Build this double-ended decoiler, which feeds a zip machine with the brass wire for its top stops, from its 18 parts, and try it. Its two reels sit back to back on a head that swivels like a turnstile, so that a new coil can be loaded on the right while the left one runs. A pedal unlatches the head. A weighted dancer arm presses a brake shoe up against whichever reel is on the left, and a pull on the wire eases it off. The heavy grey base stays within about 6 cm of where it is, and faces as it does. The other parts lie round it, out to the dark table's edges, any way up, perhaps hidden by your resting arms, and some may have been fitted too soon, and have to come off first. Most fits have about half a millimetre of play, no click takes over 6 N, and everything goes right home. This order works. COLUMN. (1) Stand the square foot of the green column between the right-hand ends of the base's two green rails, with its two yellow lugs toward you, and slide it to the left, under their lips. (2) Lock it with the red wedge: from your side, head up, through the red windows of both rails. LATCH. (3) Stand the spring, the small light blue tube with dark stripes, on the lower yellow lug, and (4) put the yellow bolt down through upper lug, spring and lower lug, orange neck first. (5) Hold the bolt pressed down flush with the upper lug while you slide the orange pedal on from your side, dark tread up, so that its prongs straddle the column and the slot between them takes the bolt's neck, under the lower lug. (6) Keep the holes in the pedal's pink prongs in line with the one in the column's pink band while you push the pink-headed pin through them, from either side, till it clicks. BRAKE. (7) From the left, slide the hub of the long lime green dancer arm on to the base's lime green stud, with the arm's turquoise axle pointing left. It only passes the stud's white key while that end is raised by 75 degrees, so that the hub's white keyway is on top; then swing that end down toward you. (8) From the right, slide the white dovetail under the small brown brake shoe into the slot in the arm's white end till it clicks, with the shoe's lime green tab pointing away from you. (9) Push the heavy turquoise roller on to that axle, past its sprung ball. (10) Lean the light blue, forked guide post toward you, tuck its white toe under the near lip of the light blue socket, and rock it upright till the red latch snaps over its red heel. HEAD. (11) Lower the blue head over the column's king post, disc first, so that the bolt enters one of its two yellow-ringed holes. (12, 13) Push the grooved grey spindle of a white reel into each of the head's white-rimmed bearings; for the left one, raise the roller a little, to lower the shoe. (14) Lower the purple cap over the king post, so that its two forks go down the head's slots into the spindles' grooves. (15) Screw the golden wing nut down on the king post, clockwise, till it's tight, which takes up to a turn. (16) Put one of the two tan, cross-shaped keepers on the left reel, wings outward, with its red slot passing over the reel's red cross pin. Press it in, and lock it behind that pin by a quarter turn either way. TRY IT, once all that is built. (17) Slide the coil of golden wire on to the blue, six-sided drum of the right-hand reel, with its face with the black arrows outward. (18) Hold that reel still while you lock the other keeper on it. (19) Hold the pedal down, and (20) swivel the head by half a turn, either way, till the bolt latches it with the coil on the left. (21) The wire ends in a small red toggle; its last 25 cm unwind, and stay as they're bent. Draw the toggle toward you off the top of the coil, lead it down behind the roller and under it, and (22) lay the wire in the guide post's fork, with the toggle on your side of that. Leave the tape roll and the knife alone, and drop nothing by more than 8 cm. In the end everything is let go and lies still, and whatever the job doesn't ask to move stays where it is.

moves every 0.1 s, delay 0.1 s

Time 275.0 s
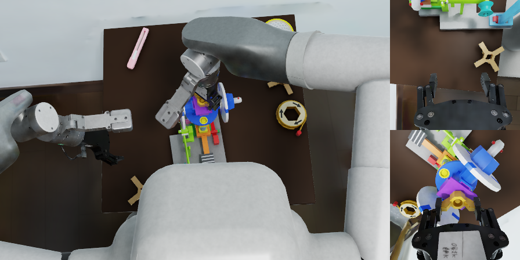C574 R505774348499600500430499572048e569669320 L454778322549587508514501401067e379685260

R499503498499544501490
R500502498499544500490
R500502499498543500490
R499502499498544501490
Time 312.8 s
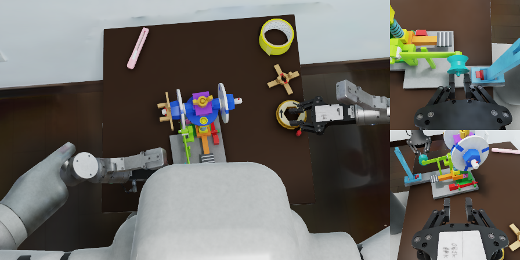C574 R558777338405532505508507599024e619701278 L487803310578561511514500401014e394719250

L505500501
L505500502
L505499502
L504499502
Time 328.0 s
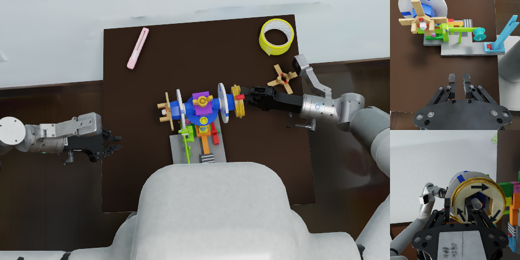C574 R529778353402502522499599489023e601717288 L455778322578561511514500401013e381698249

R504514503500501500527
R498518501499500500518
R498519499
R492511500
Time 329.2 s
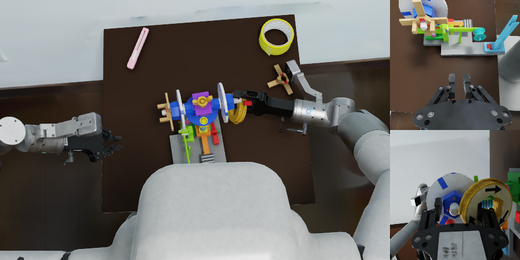C574 R525786353402503521500599488050e593723289 L455778322578561511514500401013e381698249

R497497500
R499497501
R500498502
R501498502
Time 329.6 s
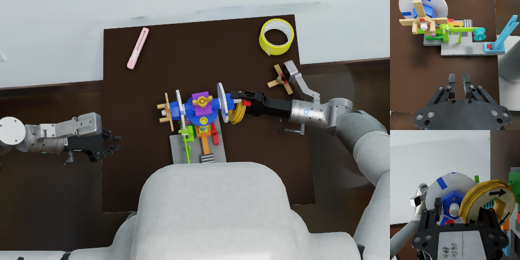C574 R523786352402503521500599488050e593723288 L455778322578561511514500401013e381698249

R501498502
R500498501
hold
hold
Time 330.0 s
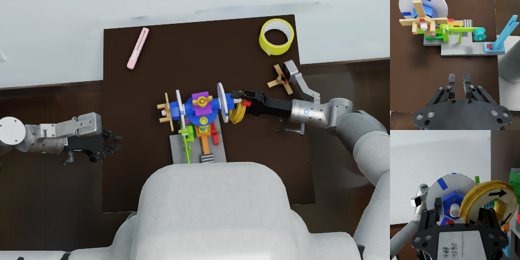C574 R523785353402502522500599488050e593723288 L455778322578561511514500401013e381698249

hold
hold
R502500501
R503502501
R506503500
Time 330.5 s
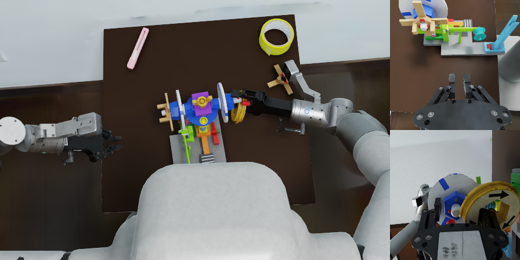C574 R524785353403501522499599489051e593723288 L455778322578561511514500401013e381698249

R509503500
R511502501
R510502502
R509502501
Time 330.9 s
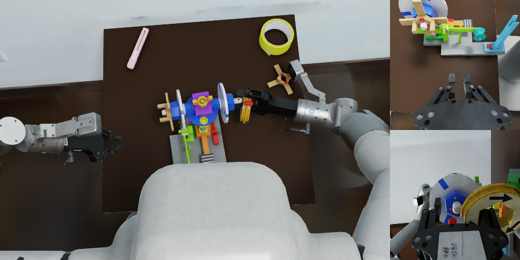C574 R527785353403501522498599489051e592723289 L455778322578561511514500401013e381698249

R508503501
R507502501
R506502501
R507502501
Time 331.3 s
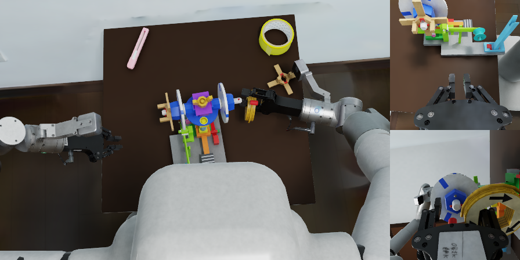C574 R530786354402501522499599488051e591723290 L455778322578561511514500401013e381698249

R508501501
R506502500500500500488
R503502500500500500488
R502502500500500500491
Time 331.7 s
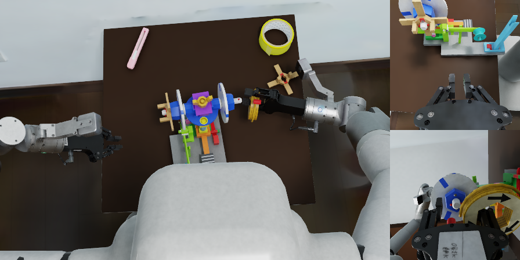C574 R532786354403502522500599489044e591724289 L455778322578561511514500401013e381698249

hold
hold
R500502499
R500502499
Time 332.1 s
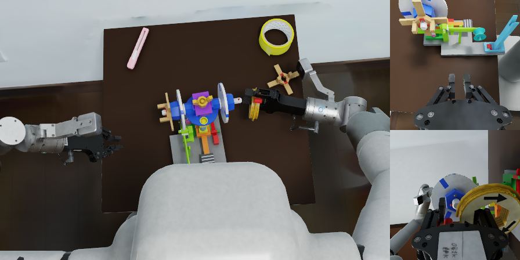C574 R532786354403502523500599489038e591724289 L455778322578561511514500401013e381698249

R500501500500500501488
R500500500500500501488
R500501500500499500492
hold
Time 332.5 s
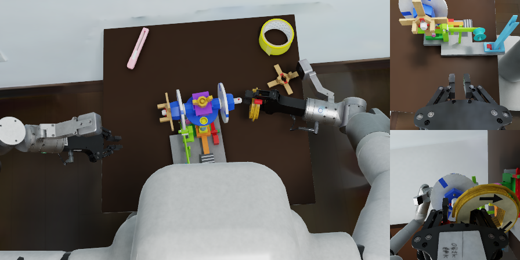C574 R532786354403502523500599489028e591724288 L455778322578561511514500401013e381698249

hold
hold
hold
R500500500500500501480
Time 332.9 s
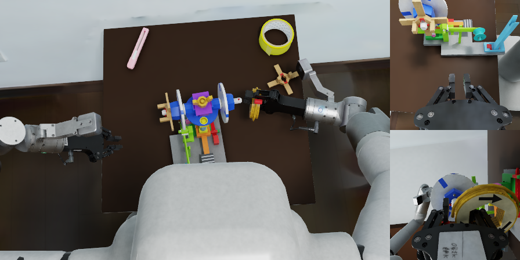C574 R532786354403503523500599489027e591724288 L455778322578561511514500401013e381698249

R500500500500500501480
R500501499500499501485
R500500499500499500485
R500500499500499500485
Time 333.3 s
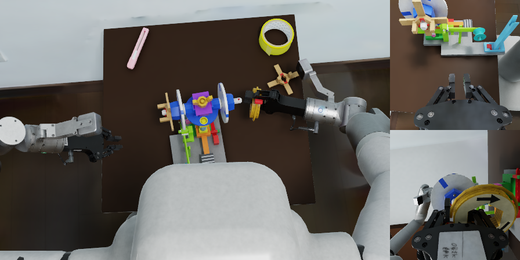C574 R532786354403502523500599489023e591724288 L455778322578561511514500401013e381698249

hold
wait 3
R508501500501501493490
R515501499501503486490
R517501498502502484490
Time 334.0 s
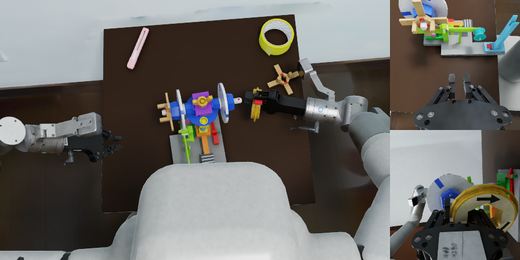C574 R535787355404513525511599489023e598722285 L455778322578561511514500401013e381698249

R511505496502499484490
R505508497502498484490
R504511497502497483490
R503512496501496483490
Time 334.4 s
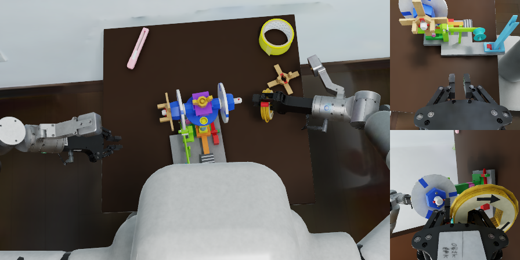C574 R539791353409534524533594492022e608716279 L455778322578561511514500401013e381698249

R503511498501496483490
R503510500502496483490
R502510499502495483490
R502511498501495483490
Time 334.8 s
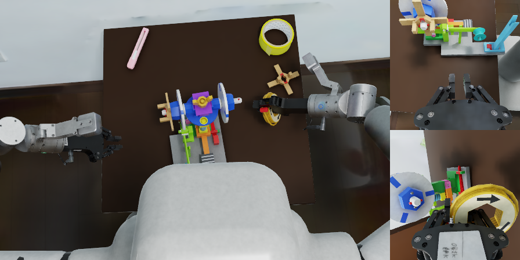C574 R541798352420557519557582496022e612713279 L455778322578561511514500401013e381698249

R502511498500494483490
R502511499500494484490
R501511499500494484490
R501512498499493484490
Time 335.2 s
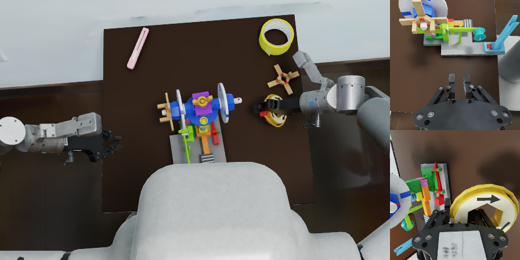C574 R543804351436576514576564502022e612711281 L455778322578561511514500401013e381698249

R500511498499492484490
R501512499499492484490
R500512498498492484490
R501511499498493485490
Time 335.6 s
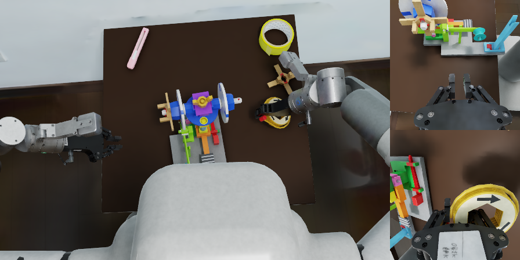C574 R545811349459591506591541511022e608712286 L455778322578561511514500401013e381698249

R500509500498494488490
R500508500498495491490
R499504501499497495490e494495511
R501504501499498495490e494494511
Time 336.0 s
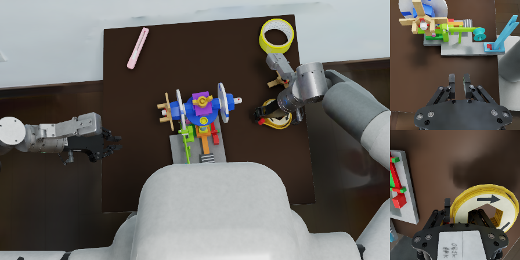C574 R545814348470595501594529516022e603713290 L455778322578561511514500401013e381698249

R504505501499496492490
R501506500498496492490
R500506500498496492490
R501504500499497495490
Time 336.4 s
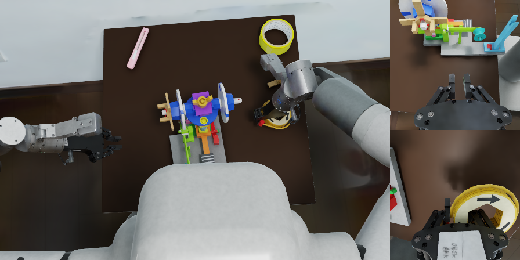C574 R546816348481598498596519520022e600712294 L455778322578561511514500401013e381698249

hold
Re500495504
Re501495504
R501499502
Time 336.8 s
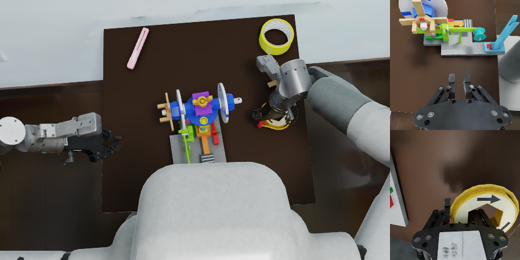C574 R546817348483599497596517522022e598712296 L455778322578561511514500401013e381698249

hold
hold
hold
R500505500
R500508501
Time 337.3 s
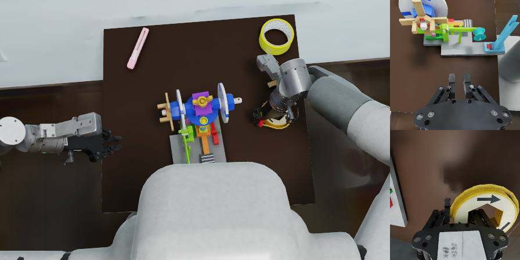C574 R546817348483599497596517522022e598711296 L455778322578561511514500401013e381698249

R500509500
R499509498
R500507497
R499507497
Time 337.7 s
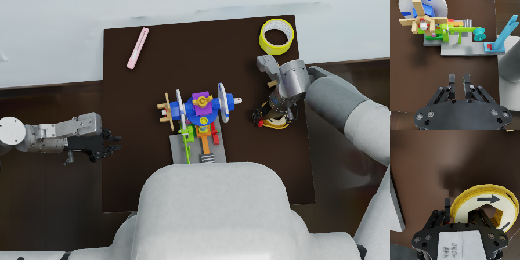C574 R546820349483599497596517522022e596712297 L455778322578561511514500401013e381698249

R499508498e497497504
R499507497e498497505
R501502500500500500515
R500500501500500501515
